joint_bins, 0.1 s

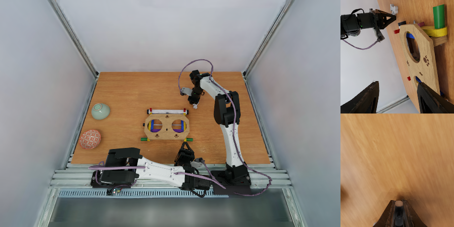R joints 17 141 120 -63 -7 -50, 473 -141 18, 5 15 -99, 92 -38 -1, 8. L joints -95 115 77 -56 -70 12, 128 -63 139, 94 -7 -34, -31 28 -91, 42. Camera -107 4 858, 51 0 -86, 0 -100 0

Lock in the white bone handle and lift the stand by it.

128 127 133 121 128 128 0 134 127 122 148 128 145 118
